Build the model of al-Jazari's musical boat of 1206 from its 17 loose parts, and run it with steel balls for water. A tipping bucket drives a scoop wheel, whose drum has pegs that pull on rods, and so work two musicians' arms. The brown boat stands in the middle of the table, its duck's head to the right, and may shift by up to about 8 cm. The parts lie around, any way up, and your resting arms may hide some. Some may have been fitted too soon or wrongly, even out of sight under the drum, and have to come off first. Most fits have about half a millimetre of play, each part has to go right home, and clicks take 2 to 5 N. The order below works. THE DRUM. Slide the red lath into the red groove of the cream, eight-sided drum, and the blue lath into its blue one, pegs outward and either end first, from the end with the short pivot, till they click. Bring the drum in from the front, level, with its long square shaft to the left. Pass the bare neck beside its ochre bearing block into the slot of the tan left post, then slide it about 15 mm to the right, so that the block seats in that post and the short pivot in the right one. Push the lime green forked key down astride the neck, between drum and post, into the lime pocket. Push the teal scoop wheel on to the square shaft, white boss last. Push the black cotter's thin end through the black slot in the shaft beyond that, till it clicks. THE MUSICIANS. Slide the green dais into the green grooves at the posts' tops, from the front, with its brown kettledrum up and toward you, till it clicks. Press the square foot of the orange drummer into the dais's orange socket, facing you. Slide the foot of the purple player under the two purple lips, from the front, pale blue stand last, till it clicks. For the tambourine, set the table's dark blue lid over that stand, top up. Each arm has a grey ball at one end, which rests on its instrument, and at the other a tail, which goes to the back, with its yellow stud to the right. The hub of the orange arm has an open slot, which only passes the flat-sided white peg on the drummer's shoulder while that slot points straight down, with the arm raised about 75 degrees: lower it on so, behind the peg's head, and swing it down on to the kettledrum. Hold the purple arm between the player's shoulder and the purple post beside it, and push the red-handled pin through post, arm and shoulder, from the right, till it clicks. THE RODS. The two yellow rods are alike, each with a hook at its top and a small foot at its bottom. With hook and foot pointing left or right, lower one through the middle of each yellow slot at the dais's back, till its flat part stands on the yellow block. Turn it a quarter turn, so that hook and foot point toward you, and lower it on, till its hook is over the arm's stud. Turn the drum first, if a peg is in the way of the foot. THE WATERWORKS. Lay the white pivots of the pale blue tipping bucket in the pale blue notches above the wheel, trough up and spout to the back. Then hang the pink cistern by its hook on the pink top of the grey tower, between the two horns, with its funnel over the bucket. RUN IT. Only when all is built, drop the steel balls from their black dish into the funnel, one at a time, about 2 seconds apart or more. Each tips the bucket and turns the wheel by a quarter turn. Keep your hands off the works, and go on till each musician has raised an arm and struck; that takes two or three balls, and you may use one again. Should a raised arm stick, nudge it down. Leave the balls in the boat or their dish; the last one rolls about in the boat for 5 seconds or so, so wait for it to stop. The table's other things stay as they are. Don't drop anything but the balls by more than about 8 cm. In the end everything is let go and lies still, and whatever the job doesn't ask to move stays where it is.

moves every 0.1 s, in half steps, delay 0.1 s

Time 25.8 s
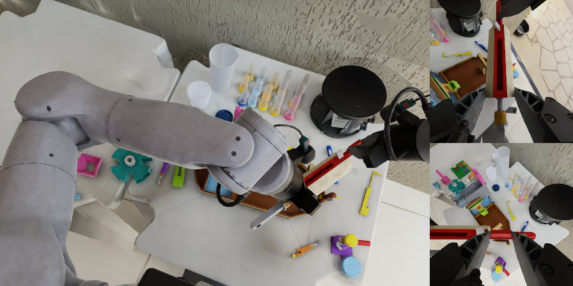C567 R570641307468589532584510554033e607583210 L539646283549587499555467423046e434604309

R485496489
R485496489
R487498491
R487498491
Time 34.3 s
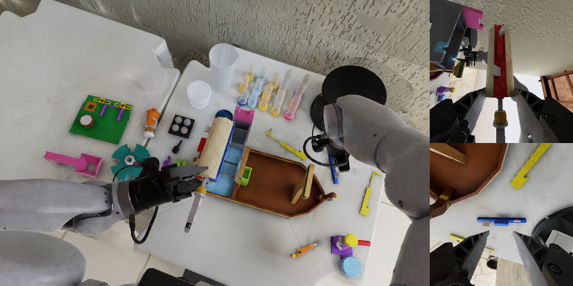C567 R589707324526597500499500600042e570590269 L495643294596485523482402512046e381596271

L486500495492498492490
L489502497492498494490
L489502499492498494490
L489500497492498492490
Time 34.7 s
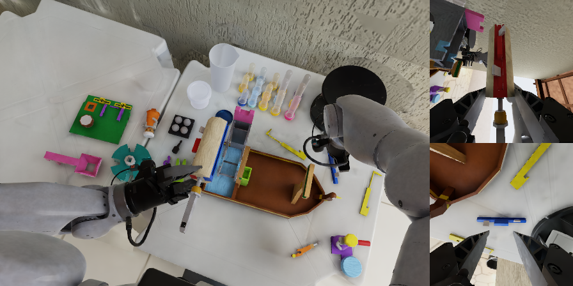C567 R589707324526597500498500600042e570590269 L492642294595480526476404516046e381597270

L489502497492496494490
L493502496493498496490
L497502497
hold
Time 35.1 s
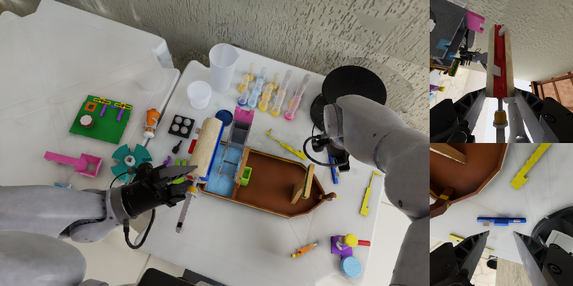C567 R589707324526597500498501600042e570590269 L491642294593478528472406519046e381597270

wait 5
R502512499
R506524498
R508532498
R506530498
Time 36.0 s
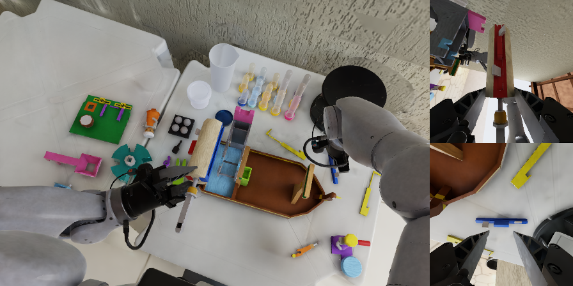C567 R589710324526597500498501600042e569593269 L490642293593478528472406520046e381597270

R504520499
R502516499
R504516501
R504518499
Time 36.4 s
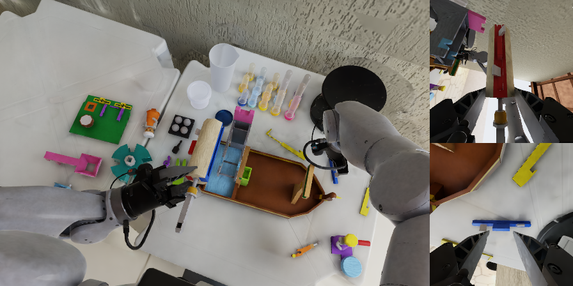C567 R590714324526597500498501600042e568598269 L490642293593478528472406520046e381597270

R502512499
R502508499
R502508499
R502510499
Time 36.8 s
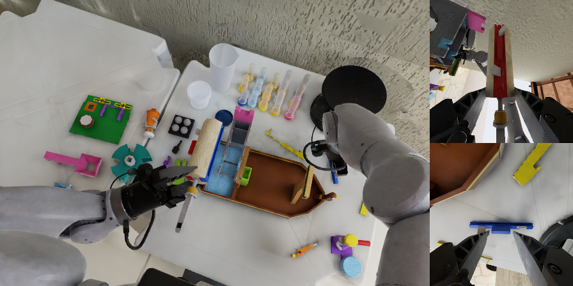C567 R591716324526597500498500600042e567601269 L490642293593478528472406520046e381597270

R502512499
R502512499
R501508498
R500502500500500500460
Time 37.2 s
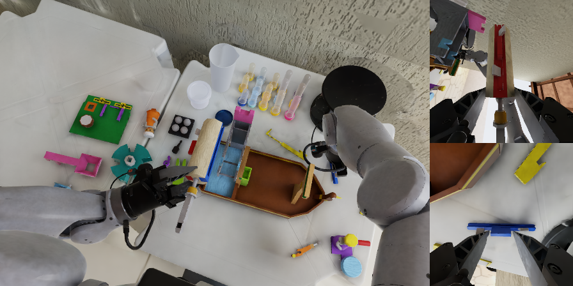C567 R592718324526597500498500600042e566603268 L490642293593478528472406520046e381597270

R500500500500500500460
R500500500500500500468
R500500500500500500468
R500500500500500500468
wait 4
R500480500
R500462500
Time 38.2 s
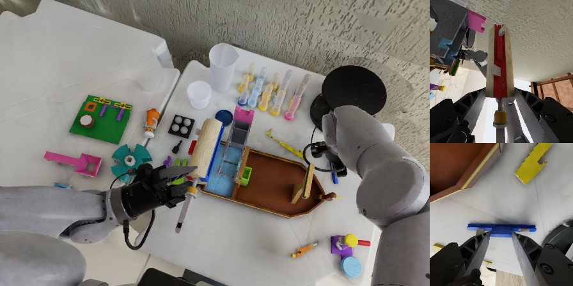C567 R591718324526597500498501600033e566602268 L490642293593478528472406520046e381597270

R503440503500502506490
R501432502499502513490
R485412498497504521490
R471396491495506530490
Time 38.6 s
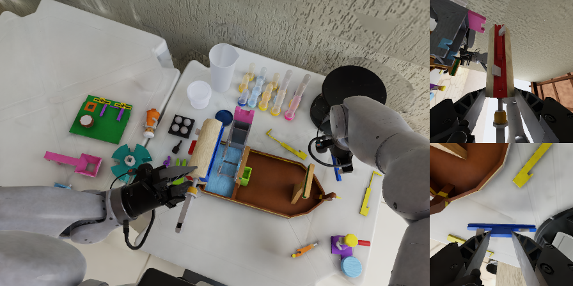C567 R589707323519598497498503600033e571591268 L490642293593478528472406520046e381597270

R461388494498508532490
R459390492499510529490
R447394493501510529490
R443396494501512529490
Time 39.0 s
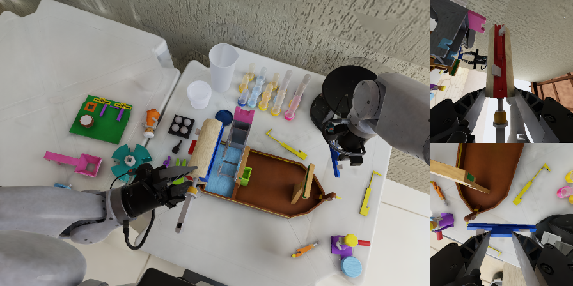C567 R580686320498600494502506600033e579575263 L490642293593478528472406520046e381597270

R435400498502512531490
R433404503502514532490
R424412511503516534490
R418420519503516534490
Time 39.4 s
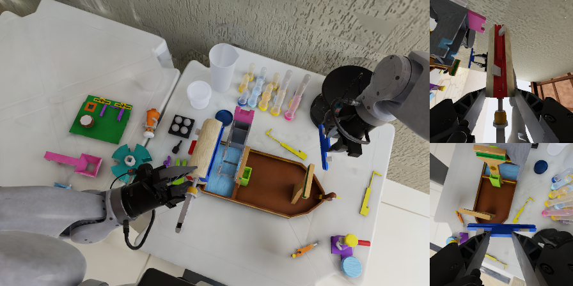C567 R568669319478597494509508599033e584566257 L490642293593478528472406520046e381597270

R426442523504514530490
R437460527503512526490e509514496
R441468526502512524490
R463482516502508514490
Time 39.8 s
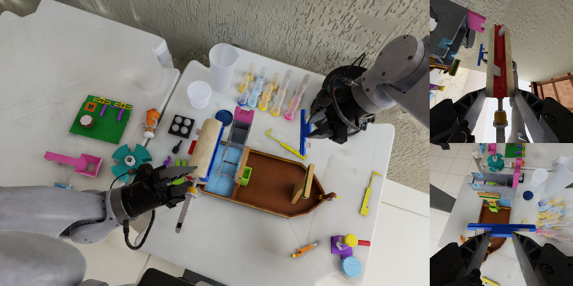C567 R550656324455589500517509598033e586566255 L490642293593478528472406520046e381597270

R464486520504506514490
R446484531503508520490
R437484537504510522490
R458490523501506512490
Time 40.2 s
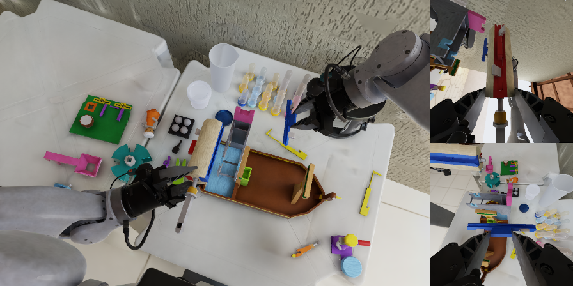C567 R541652330444583504522510597033e586568256 L490642293593478528472406520046e381597270

R458492523501506512490
R445490533505508517490
R433492538503508520490
R458496521501504512490
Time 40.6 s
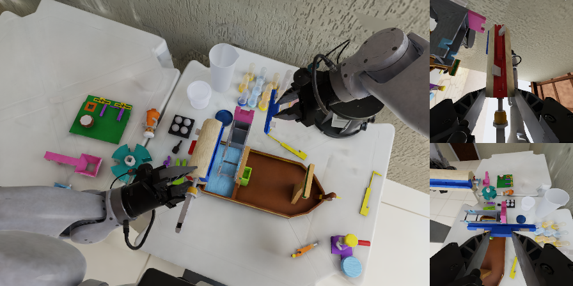C567 R531650335436576509526511596033e584572259 L490642293593478528472406520046e381597270

R458496521503504512490
R451494527504506515490
R447494526504504515490
R465498517503502512490
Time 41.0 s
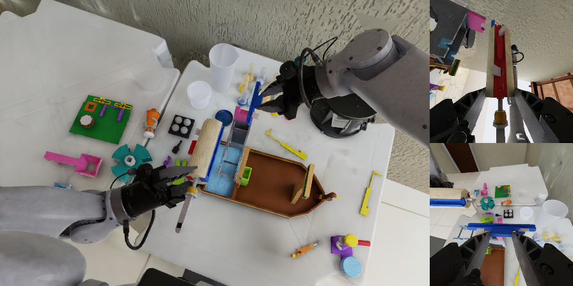C567 R522649340429569513528511595033e581575262 L490642293593478528472406520046e381597270

R470496506503502512490
R471494501503502512490
R472494497501502512490
R479494499501502510490
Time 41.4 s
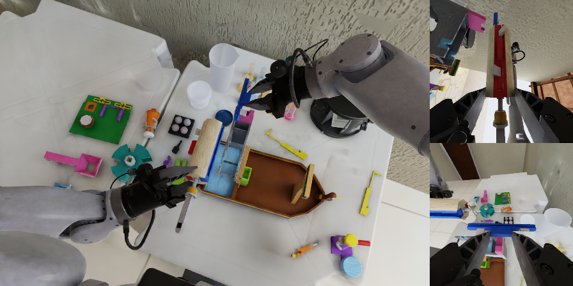C567 R515649342424563515528511595033e580578263 L490642293593478528472406520046e381597270

R485496498502502508490
R487496499502502508490e509514494
R489496499502500506490e507516494
R491498498502502506490
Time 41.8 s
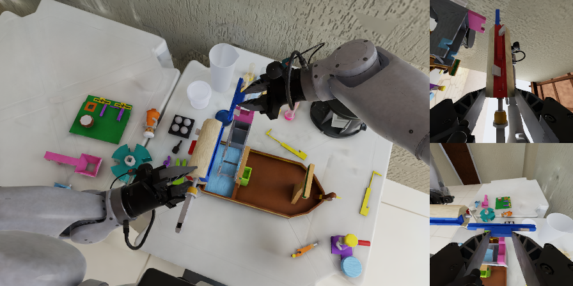C567 R512648341421559516528511595033e581580262 L490642293593478528472406520046e381597270

R489496499500502506490
R489496499500502506490
R494496502
R498496501
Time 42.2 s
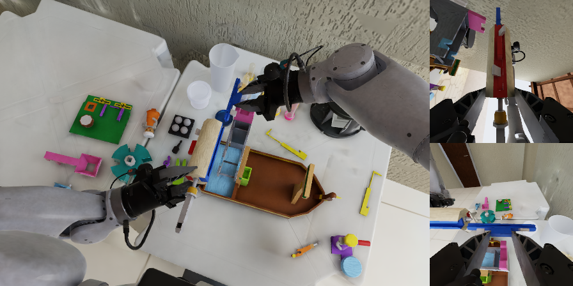C567 R510648341419557517528512595033e582582262 L490642293593478528472406520046e381597270

hold
R501496502
hold
R501496502
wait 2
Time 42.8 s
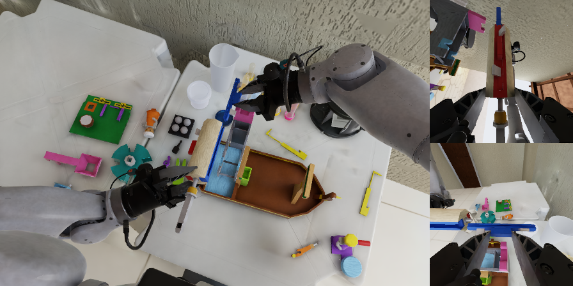C567 R510648341419556517528512595033e582582262 L490642293593478528472406520046e381597270

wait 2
R495500497
R492500494499498498490
R492500492
R495502495
R497504495
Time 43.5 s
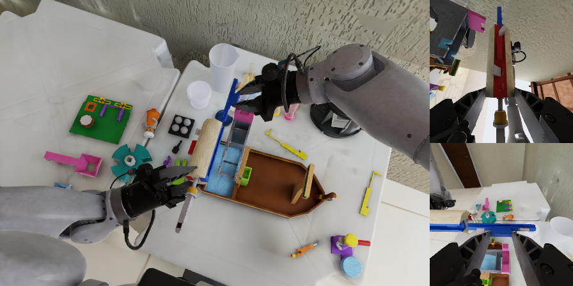C567 R509648340419556516528512595033e582582262 L490642293593478528472406520046e381597270

hold
hold
hold
hold
hold
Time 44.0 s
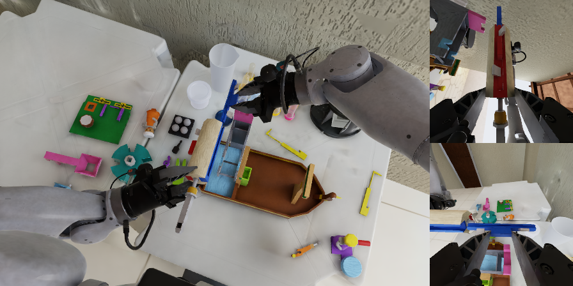C567 R508648340419556516528512595033e582582262 L490642293593478528472406520046e381597270

R499500498
R499500496
R498498494
R498498494
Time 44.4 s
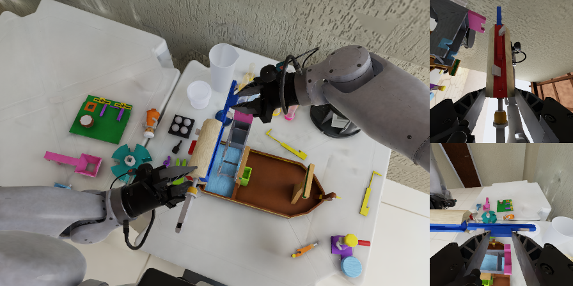C567 R508648339419557516528512595033e582582261 L490642293593478528472406520046e381597270

R498498494
R498500494
R497500490
R496498485
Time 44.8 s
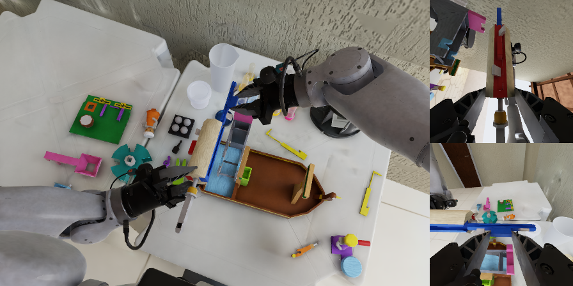C567 R507648338419557516528512595033e583581261 L490642293593478528472406520046e381597270

R495498483
R496498485
R497498482
R495498481
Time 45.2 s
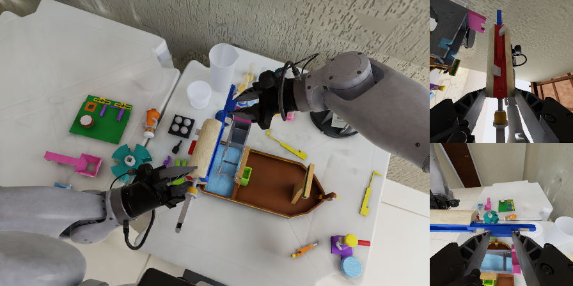C567 R507647335419557516528512595033e585580259 L490642293593478528472406520046e381597270

R495498481
R495498483
R495498483
R495498483
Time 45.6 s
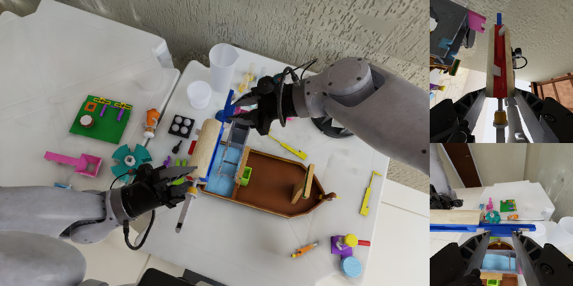C567 R506647332419557516528512595033e587579257 L490642293593478528472406520046e381597270

R495498483
R496498485
R495498483
R495498483
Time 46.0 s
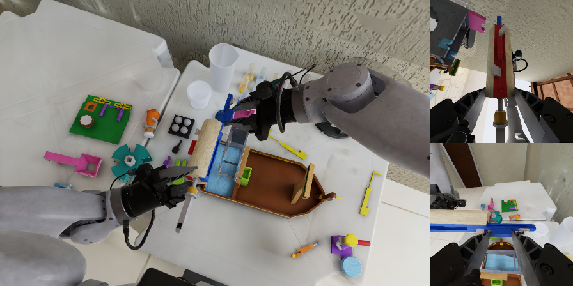C567 R505646329419557516528512595033e589578255 L490642293593478528472406520046e381597270

R495498481
R495498481
R495498481
R495498481
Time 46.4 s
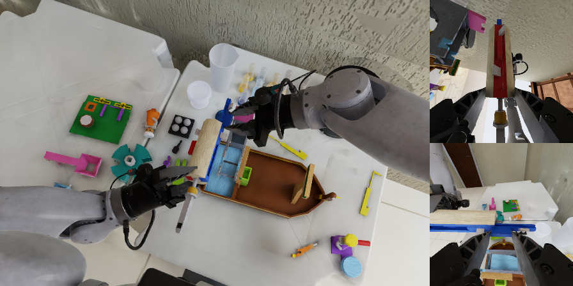C567 R504646325419557516528512595033e590577253 L490642293593478528472406520046e381597270

R495498481
R495498481
R495498481
R493498479
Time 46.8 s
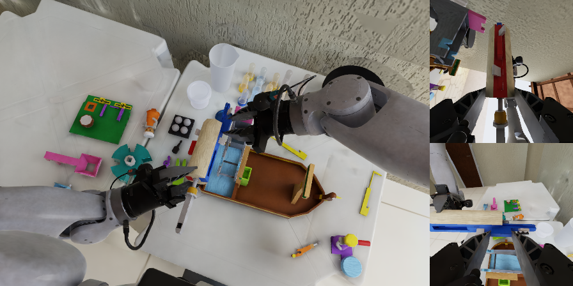C567 R503645322419557516528512595033e592577251 L490642293593478528472406520046e381597270

R493498481
R495498481
R495498481
R495498481
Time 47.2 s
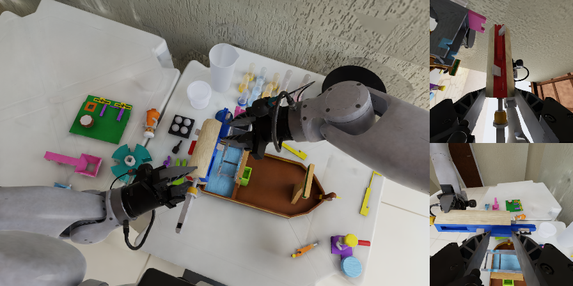C567 R502645318419557516528512595033e593576249 L490642293593478528472406520046e381597270

R493498481
R493498479
R494498479
R492498477
